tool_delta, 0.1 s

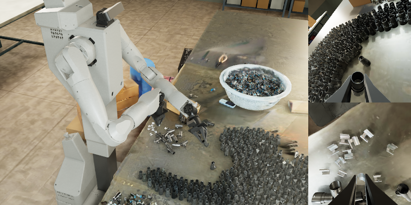R 27 1265 1615, 2 100 0, 74 -2 67, 14. L 272 1196 1369, 29 37 -88, -82 57 -3, 19. Camera 1310, 0 56 83, 100 0 0

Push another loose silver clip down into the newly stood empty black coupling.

R486498506501500519496 L500500500500500500497
